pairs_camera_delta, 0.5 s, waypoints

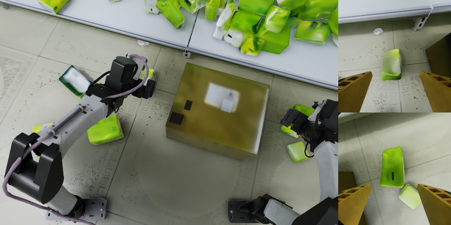R 464 46 810, 28 -10 95, 83 53 -18, 94. L -110 -123 845, 26 -35 90, 92 36 -12, 93. Camera 891, 0 -32 -95

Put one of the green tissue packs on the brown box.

R: position x=+0 y=+0 z=-1 rotation rx=+0.0 ry=-0.1 rz=+0.0 | L: position x=-6 y=-4 z=+31 rotation rx=-0.5 ry=-0.5 rz=-0.5 grip=+1
